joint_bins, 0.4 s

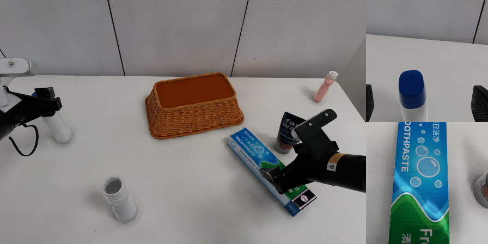R joints 1 87 -12 -37 -24 6, 262 -244 80, 58 28 -76, 53 -84 10, 100. L joints -17 75 -20 -46 -33 32, 338 305 214, 91 15 -39, 16 -99 -3, 78. Camera -8 -8 531, 65 -1 -76, 0 -100 1

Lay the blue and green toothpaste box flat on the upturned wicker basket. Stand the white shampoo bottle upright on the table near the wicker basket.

122 138 127 122 120 137 255 131 134 127 123 121 120 195
